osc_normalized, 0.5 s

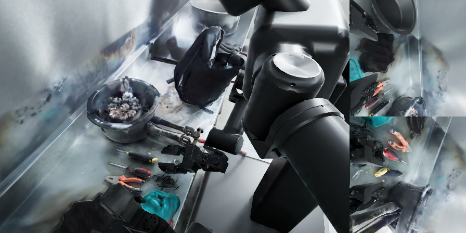R 302 61 56, 94 1 -35, 12 -94 31, 41. L 324 394 229, 81 -11 -58, -13 -99 1, 82. Camera 59 544 844, 25 -66 -71, -93 -36 1

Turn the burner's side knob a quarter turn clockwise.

[-0.156, -0.156, 0.167, -0.115, -0.086, 0.168, -0.01, 0.000, 0.000, 0.000, 0.000, 0.000, 0.000, -1.00]
